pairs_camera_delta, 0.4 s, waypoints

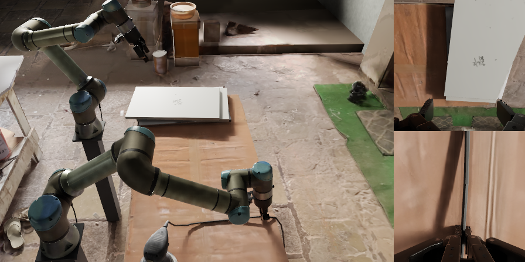R 289 374 1397, 15 74 66, -8 -65 75, 6. L -251 -382 1646, 47 63 63, -8 -67 73, 88. Camera 1212, 0 -76 -65

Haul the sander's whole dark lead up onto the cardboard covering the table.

R: position x=+0 y=-4 z=-4 grip=-6
